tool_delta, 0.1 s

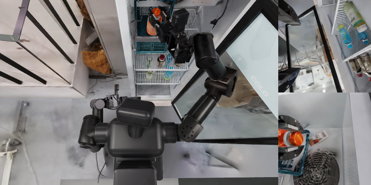R 72 496 547, -38 9 92, 92 0 38, 38. L 6 1119 325, 93 31 20, 36 -90 -26, 106. Camera 1344, 0 95 32, 100 0 0

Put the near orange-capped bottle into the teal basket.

R503504534500500500462
